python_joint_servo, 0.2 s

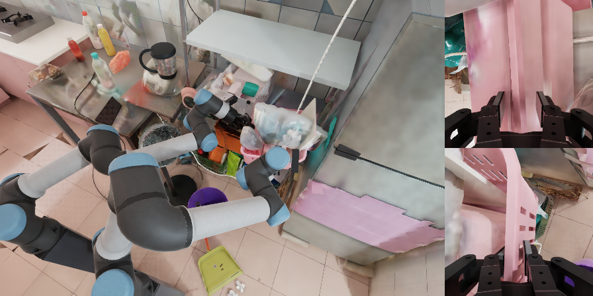R joints -221 -61 91 -145 -70 37, 701 -567 938, 53 -1 -85, -81 -29 -51, 9. L joints -220 -18 20 -139 -113 -59, 814 -382 956, 26 -73 -63, 3 -64 76, 34. Camera 113 -573 1789, 52 25 -81, 43 -90 0
right.servo_j([-3.857, -1.064, 1.583, -2.539, -1.219, 0.646])
right.gripper.move(0.009)
left.servo_j([-3.841, -0.311, 0.357, -2.431, -1.978, -1.025])
left.gripper.move(0.034)

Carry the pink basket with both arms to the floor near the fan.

right.gripper.move(0.000)
left.servo_j([-3.842, -0.299, 0.333, -2.414, -1.975, -1.023])
left.gripper.move(0.000)
